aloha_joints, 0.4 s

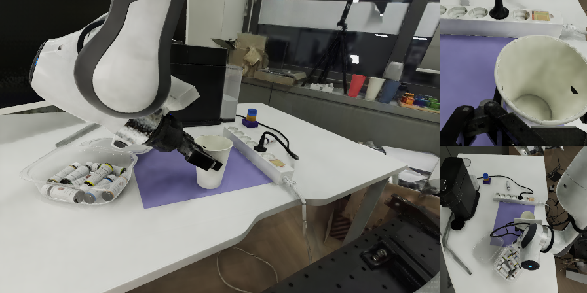R joints 11 35 15 -124 -60 108 -18, 445 27 70, 1 -82 -57, -100 -1 0, 75. Camera 44 253 321, 77 -48 -43, -48 -87 11
[0.190, 0.609, 0.270, -2.169, -1.056, 1.885, -0.313, 0.85]

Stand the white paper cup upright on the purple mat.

[0.190, 0.609, 0.269, -2.169, -1.056, 1.890, -0.313, 1.00]
